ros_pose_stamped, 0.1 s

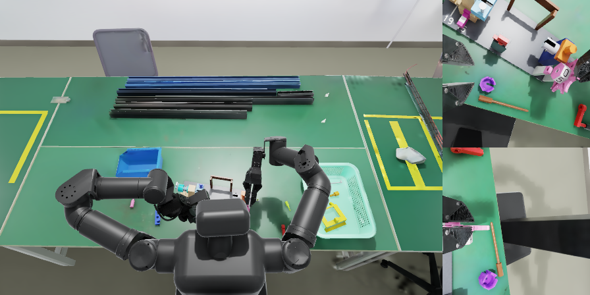R 298 -127 176, -70 11 -71, 17 99 -1, 7. L 216 96 230, 12 -36 -93, -94 -34 1, 26. Camera -161 -12 1384, 54 1 -84, 1 -100 -1
right_pose: {position: {x: 0.2983, y: -0.1275, z: 0.1761}, orientation: {x: -0.078, y: -0.921, z: -0.029, w: 0.380}}
right_gripper: {position: 0.0071}
left_pose: {position: {x: 0.2159, y: 0.0959, z: 0.2300}, orientation: {x: 0.803, y: -0.564, z: 0.156, w: 0.114}}
left_gripper: {position: 0.0257}

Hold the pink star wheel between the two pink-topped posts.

right_pose: {position: {x: 0.2975, y: -0.1265, z: 0.1704}, orientation: {x: -0.077, y: -0.921, z: -0.029, w: 0.381}}
right_gripper: {position: 0.0000}
left_pose: {position: {x: 0.2158, y: 0.0958, z: 0.2300}, orientation: {x: 0.803, y: -0.564, z: 0.156, w: 0.114}}
left_gripper: {position: 0.0264}
